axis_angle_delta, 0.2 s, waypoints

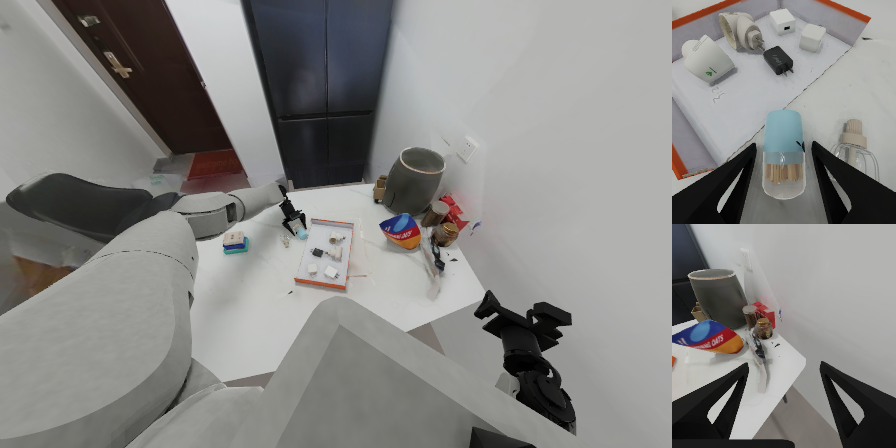R 443 -245 314, 94 -1 -34, 0 -100 2, 89. L 477 490 25, -29 -67 -68, -92 39 0, 65. Base. Head 31 55. Camera 121 80 811, 50 29 -81, 51 -86 2

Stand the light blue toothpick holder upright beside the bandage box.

right position: 0.0 0.0 0.0; rotation: -0.19 0.18 0.97 0.1
left position: 0.1 -0.1 0.0; rotation: -0.27 -0.63 0.72 0.3; gripper: 5.8
base: 0.0 0.0 0.0
head: 0.0 0.1
